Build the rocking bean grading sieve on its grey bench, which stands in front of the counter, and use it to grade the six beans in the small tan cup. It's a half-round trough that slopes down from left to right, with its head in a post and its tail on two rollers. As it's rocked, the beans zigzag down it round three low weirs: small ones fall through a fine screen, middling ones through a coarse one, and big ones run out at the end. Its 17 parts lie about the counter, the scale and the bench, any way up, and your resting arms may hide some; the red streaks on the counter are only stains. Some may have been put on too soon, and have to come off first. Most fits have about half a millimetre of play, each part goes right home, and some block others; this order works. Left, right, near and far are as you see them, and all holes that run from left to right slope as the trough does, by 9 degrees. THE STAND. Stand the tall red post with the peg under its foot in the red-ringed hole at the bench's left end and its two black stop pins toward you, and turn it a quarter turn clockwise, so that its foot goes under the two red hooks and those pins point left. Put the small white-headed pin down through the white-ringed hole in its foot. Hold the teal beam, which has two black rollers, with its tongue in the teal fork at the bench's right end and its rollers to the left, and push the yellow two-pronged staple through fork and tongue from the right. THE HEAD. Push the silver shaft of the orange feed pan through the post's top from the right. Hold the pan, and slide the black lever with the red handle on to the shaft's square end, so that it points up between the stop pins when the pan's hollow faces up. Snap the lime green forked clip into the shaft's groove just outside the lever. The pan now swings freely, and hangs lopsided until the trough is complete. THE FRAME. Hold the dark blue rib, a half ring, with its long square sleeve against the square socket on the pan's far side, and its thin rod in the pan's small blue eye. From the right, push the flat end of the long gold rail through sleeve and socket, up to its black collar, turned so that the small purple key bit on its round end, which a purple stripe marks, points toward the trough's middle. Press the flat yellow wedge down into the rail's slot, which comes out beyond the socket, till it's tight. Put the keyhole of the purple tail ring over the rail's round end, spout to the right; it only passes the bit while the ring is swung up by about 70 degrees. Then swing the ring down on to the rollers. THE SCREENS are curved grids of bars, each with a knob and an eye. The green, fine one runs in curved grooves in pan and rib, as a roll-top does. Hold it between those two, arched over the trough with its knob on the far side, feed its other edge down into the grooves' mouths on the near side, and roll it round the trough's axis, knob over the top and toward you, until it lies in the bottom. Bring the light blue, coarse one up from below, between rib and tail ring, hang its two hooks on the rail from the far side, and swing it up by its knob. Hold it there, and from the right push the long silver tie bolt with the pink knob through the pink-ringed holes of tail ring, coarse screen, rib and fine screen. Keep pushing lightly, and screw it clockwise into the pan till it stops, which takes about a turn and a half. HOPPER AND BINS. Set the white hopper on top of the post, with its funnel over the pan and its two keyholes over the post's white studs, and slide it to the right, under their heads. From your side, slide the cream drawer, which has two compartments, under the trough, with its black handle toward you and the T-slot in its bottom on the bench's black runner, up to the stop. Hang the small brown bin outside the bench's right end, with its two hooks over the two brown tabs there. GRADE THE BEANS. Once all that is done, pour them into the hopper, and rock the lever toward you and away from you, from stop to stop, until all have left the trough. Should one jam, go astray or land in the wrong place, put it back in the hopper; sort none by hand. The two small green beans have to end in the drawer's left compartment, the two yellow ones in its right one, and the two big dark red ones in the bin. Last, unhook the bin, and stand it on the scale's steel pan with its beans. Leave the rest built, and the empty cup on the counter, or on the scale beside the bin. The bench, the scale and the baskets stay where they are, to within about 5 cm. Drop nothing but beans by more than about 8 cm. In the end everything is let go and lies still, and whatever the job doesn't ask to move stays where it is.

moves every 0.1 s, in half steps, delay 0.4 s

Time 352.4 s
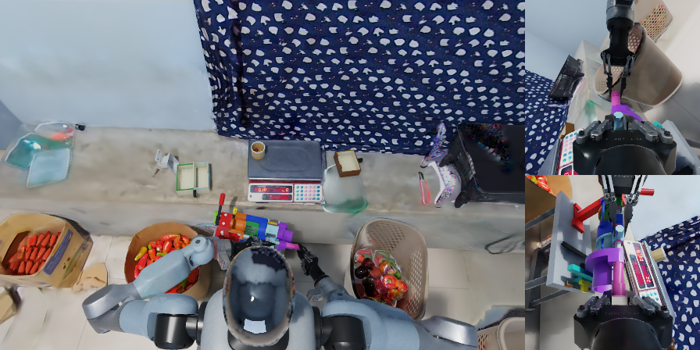C558 R539822372454539579520417552024e636741270 L516812368590537522478584450018e377768297

R496496501466494507490
R496496501467494505490
R499496501467492505490
R499496501466492507490
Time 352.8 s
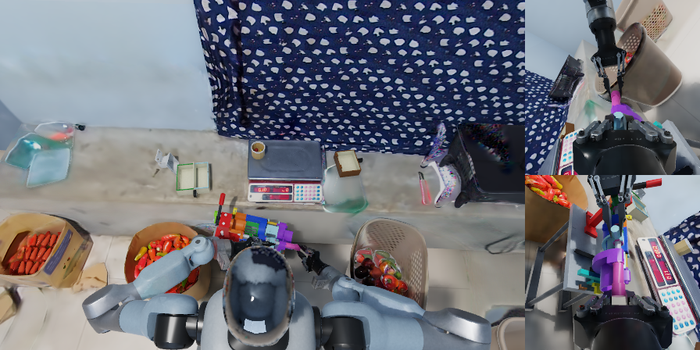C558 R538823371448556564520435573024e638732273 L516812368590537522478584450018e377768297

R499496501466494507490
R497498503466494507490
R498498504466494507490
R498498504466494507490
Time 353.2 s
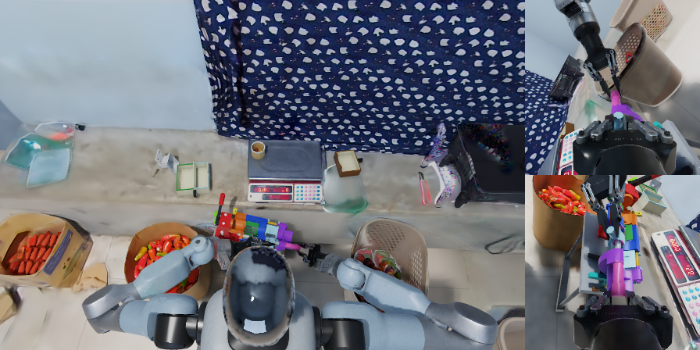C558 R538824370444567548519454587024e638730275 L516812368590537522478584450018e377768297

R498498504466494507490
R498498504464494508490
R498498504464494508490
R497500503464494508490
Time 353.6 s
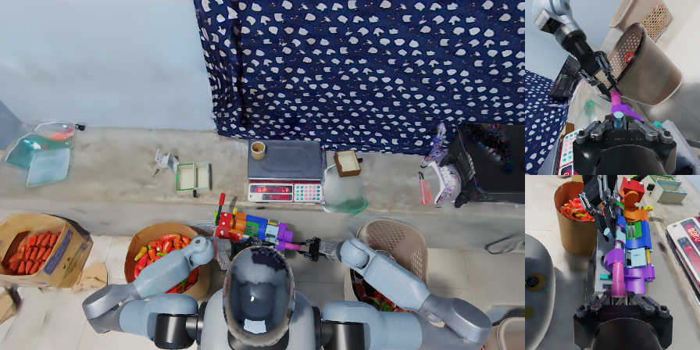C558 R537825368438575523515483597024e637737279 L516812368590537522478584450018e377768297

R497500503463494506490
R497500503463494506490
R497500503466494507490
R497500503466494507490
